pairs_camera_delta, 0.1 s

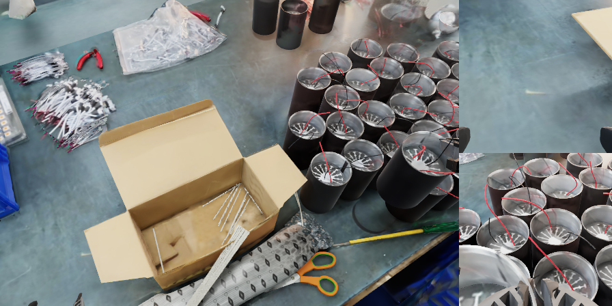R 414 -15 633, -23 -32 92, 97 -18 18, 8. L -335 294 638, -12 -30 95, 99 -12 8, 82. Camera 828, 0 -56 -83

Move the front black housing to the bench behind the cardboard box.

R: position x=+0 y=-3 z=+1 rotation rx=+0.3 ry=+0.1 rz=+0.2 grip=-8
